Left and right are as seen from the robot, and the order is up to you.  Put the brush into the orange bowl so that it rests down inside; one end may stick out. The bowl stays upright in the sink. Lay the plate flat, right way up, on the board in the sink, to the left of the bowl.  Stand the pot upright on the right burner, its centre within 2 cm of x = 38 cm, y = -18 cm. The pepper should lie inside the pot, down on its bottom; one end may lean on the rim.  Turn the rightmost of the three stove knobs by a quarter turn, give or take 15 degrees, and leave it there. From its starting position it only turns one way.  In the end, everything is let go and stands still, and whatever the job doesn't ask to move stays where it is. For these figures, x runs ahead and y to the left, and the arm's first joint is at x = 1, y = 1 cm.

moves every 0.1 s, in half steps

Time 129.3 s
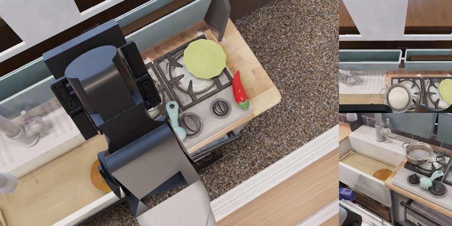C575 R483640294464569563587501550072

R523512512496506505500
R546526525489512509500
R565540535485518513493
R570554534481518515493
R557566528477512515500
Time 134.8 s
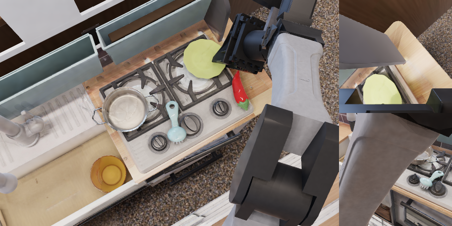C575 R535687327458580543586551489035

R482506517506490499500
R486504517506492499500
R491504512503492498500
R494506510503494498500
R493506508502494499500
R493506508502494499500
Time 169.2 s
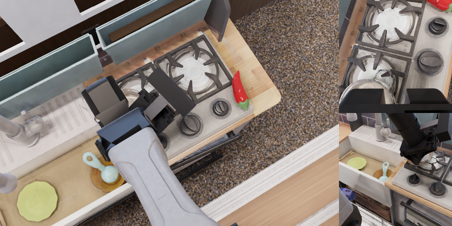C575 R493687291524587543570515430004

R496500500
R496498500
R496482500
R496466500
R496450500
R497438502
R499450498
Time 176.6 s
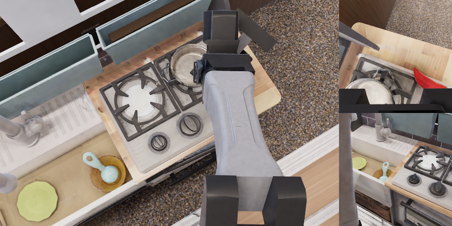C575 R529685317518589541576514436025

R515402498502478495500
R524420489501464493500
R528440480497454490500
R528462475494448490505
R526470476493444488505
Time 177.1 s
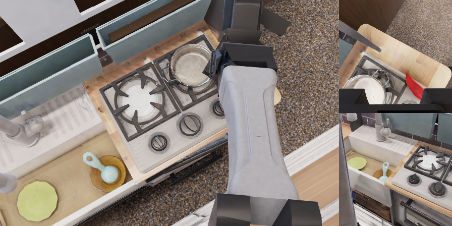C575 R535677315513590541588509453028

R524468482496442489506
R526466485499440489500
R527462487500440488500
R529460491500440488500
R527460492502440487500
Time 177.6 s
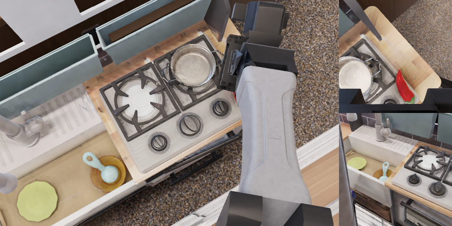C575 R541678310504593538599502484030

R527460492502440487500
R528466489500440488506
R526468490500442488506
R519468496501456490500
R512476500505466493500
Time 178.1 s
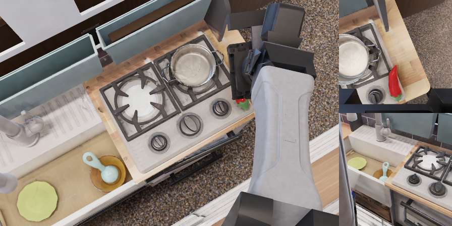C575 R547677307498594535599497514036

R506484503504476495500
R505490504504482495500
R505496502503486496500
R504502500503486496500
R504506500503488498500
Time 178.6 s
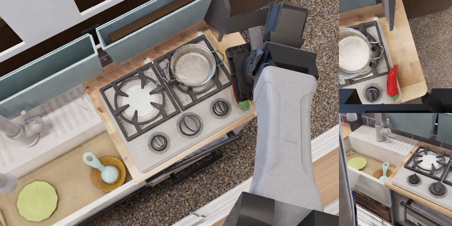C575 R548677307496594535597495524036

R503508498502490499500
R501504502503494498500
R499500507504496500500
R499498507
R499498507
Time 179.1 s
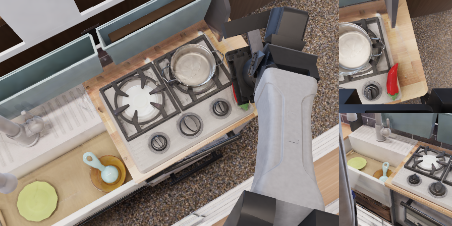C575 R549678306495594534596495527036

R499498507
R499498507
R500498504
hold
hold
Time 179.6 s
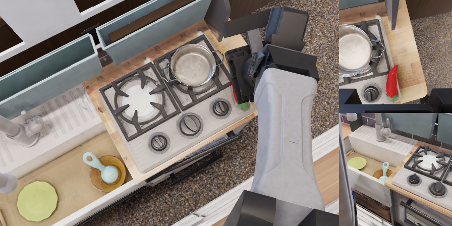C575 R548678307495593535596495528036

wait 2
R492516507496506500500
R484536516492510502500
R482554521489514504507
R481566524484516504507
R485558522483514503505
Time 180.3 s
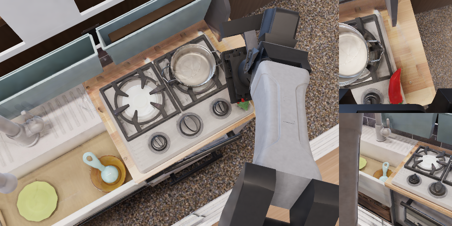C575 R546686308493595529597500523042

R491542525488510500500
R498528529492508498500
R500524530494506497500
R500516525495504496500
R500508521497502495500
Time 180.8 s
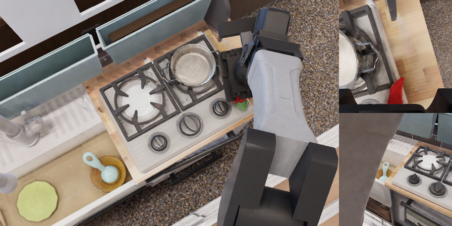C575 R546693309491597523598504521042

R501500518499502494500
R499496519502502495500
R501496518502502495500
R500498516502502495500
R500498516500502496468
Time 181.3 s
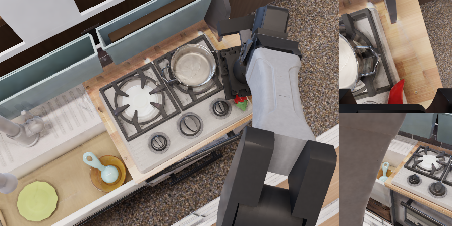C575 R545693310492597524598503521036

R500500509500502496468
R502502503498502497481
R503502496497502499489
R502502495497500499489
R500502496498500501490
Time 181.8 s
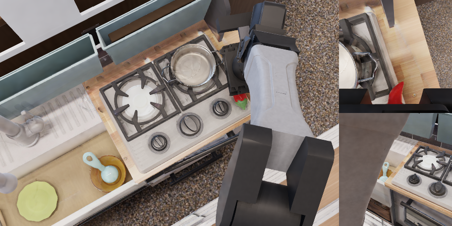C575 R546693312494597524598501520022

R500484496
R500468496
R500444496
R499426494
R498412488
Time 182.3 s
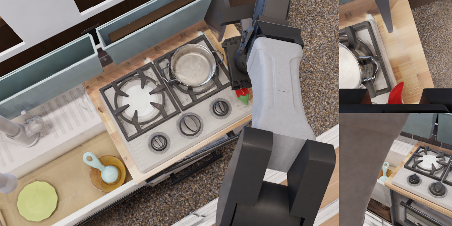C575 R546687313494597524598501520022

R497404483
R495422480
R496442477
R495460475
R494470478
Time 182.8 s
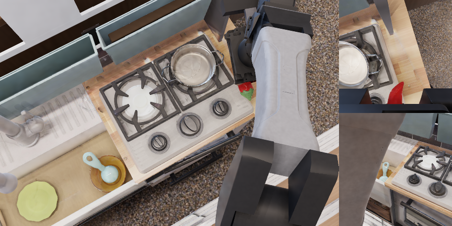C575 R546680313494597522598502520022

R497470483
R498470488
R497472490
R499482494
R500494496
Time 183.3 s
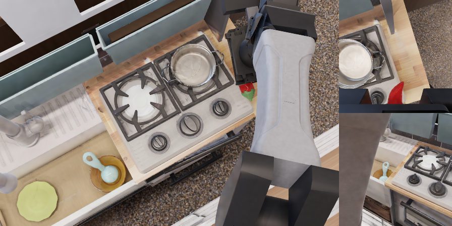C575 R546675312494597524598501520022

R501504497
R499506498
R500506500
R500506500
R500506500
R498506501
R498506501
R500506500
R500506500
R500506500
R500506500
R500506500
R500504500
R500504500
R500504500
R500504500
R477496513511498503490
R455488523521496504490
R432478538536496507490
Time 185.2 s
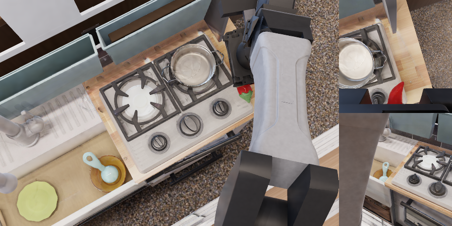C575 R544678311494597524598501521022

R413458553550494511490
R426446560552496510490
R431448573554498511490
R428462577552500512490
R428474568548498512490
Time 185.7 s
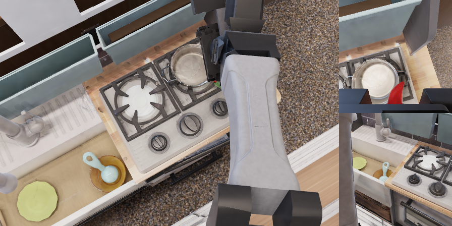C575 R530676318489589544597500524022

R426486564545498514490
R437488563544498512490
R448486559541500512490
R464488546533500509490
R475494533525500509490
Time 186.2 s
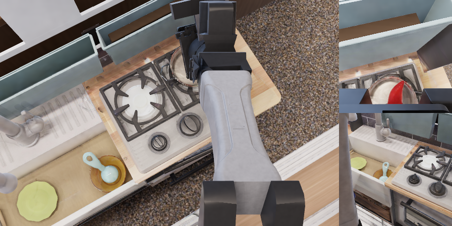C575 R521681325485581557597500526022

R483496523520500507490
R486498517516500505490
R488496516514500504490
R489496513512498505490
R490498510510498506490
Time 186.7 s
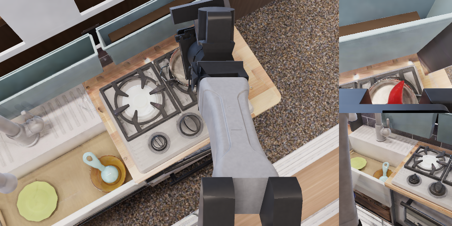C575 R521683326485578560597499525022

R489502504507498505490
R489506501507498505490
R490502503507498505490
R490496506507498505490
R490496503505500504490
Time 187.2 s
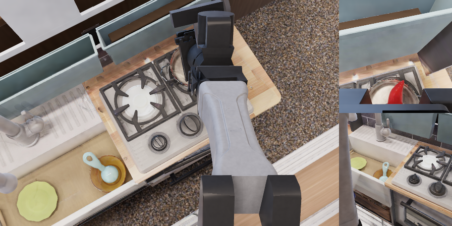C575 R521685326485577562597499525022

R492496502
R491496500
R491496500
R491496500
R492496498502498503522
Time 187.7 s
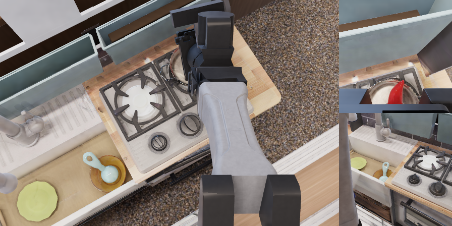C575 R521685326484576563597499525024

R492496498501498502522
R494496497499498503517
R497490502
R498488505
R500488504
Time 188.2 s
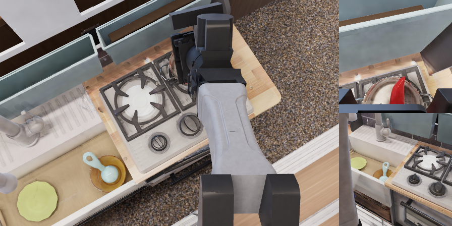C575 R520686325483577562597501526042

R500490504
R502490503
R500490504
R500490504
R502492503
R502492503
R502494503
R502496503
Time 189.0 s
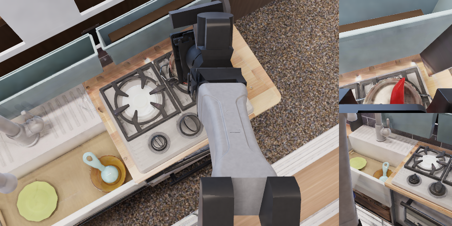C575 R520685326482576562597501526042

hold
hold
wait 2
R509474495
R515444489
R522418478496498497500
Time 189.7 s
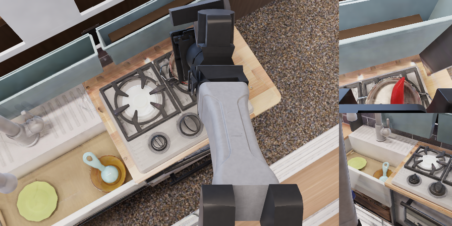C575 R520680325482577562597501526042

R526404472493496495500
R536438457476492490500
R541482443459488488500
R542522428444486486496
R542546419437484485500
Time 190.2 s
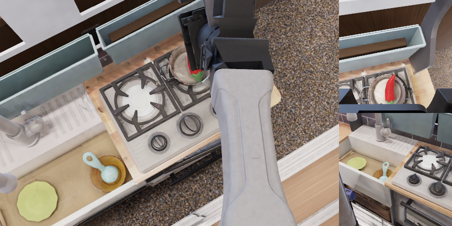C575 R525662322484581556595497531038

R544562418431484484494
R544566416431484484500
R550570417434486480500
R553572418437490478500
R553584422443494479500
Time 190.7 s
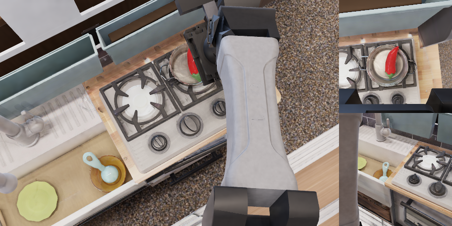C575 R530669311488596525592501540035

R549588431451496482500
R543582446461498483500
R535582460472500486500
R528582464476500490500
R523580471482500492500
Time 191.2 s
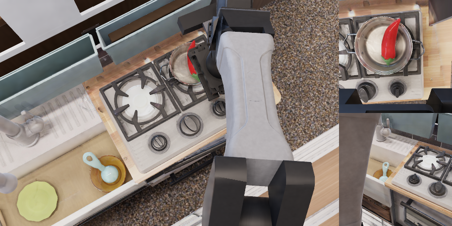C575 R534678304494599509591502541035

R521572484487500493500
R522564494492500493500
R520560498493500495500
R519562496493502495500
R519562494493502495500
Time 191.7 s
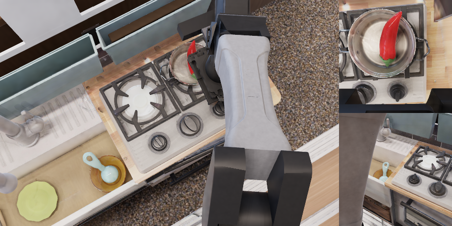C575 R534682303494600508591502541035

R518564492493502495500
R518558492493502495500
R518554492493502495500
R518548492493502495500
R517546490493502495500
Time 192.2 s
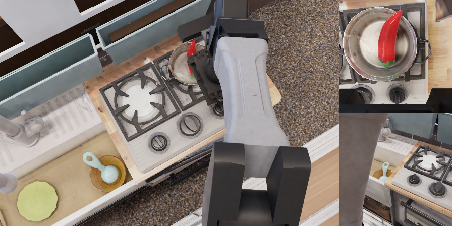C575 R534684304494600508591502541035

R519546489491502496500
R518544488491502496500
R516538488491502496500
R510522494
R505506502
